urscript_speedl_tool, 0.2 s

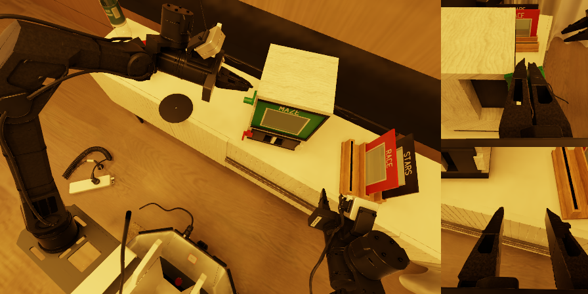R 270 504 74, 27 47 84, 95 0 -31, 36. L 54 362 291, 95 16 -28, -28 2 -96, 0. Camera 919, 0 92 38, 100 0 0

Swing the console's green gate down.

speedl(in_tool([-0.001, -0.002, -0.002, 0.00, 0.02, 0.00]), a=5) # right
rq_move(165) # right
speedl(in_tool([-0.108, 0.061, 0.054, -0.01, -0.04, -0.03]), a=5) # left
rq_move(255) # left
